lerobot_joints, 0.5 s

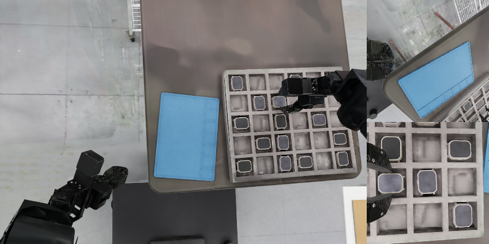R joints -46 -33 69 -46 11 5 56, 466 -291 -122, -1 17 -98, 100 4 0, 40. L joints 29 37 -2 -111 21 44 -32, 247 232 -83, 28 -52 -81, -56 -77 30, 0. Camera 281 190 843, 12 -15 -98, -2 -99 14
{"right_j1.pos": -46.5, "right_j2.pos": -32.9, "right_j3.pos": 68.6, "right_j4.pos": -45.6, "right_j5.pos": 11.4, "right_j6.pos": 4.6, "right_j7.pos": 55.9, "right_grip.pos": 41, "left_j1.pos": 28.9, "left_j2.pos": 36.8, "left_j3.pos": -2.0, "left_j4.pos": -111.4, "left_j5.pos": 21.4, "left_j6.pos": 43.7, "left_j7.pos": -32.0, "left_grip.pos": 0}

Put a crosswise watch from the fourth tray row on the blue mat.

{"right_j1.pos": -45.1, "right_j2.pos": -38.8, "right_j3.pos": 67.6, "right_j4.pos": -60.3, "right_j5.pos": 10.6, "right_j6.pos": 12.9, "right_j7.pos": 58.5, "right_grip.pos": 28, "left_j1.pos": 28.9, "left_j2.pos": 36.8, "left_j3.pos": -2.0, "left_j4.pos": -111.4, "left_j5.pos": 21.4, "left_j6.pos": 43.7, "left_j7.pos": -32.0, "left_grip.pos": 0}
